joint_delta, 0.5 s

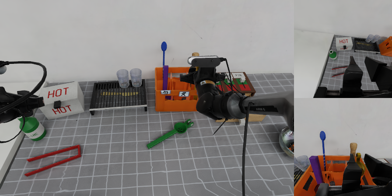R joints 30 117 -64 49 -48 -32, 518 -141 180, 98 -6 -19, -6 -100 2, 35. L joints 3 57 -48 6 39 -9, 285 333 279, 74 9 -66, 11 -99 0, 34. Camera 11 35 589, 66 2 -75, 0 -100 -3

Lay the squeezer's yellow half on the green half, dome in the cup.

R487519469503521487501 L500500500500500500501
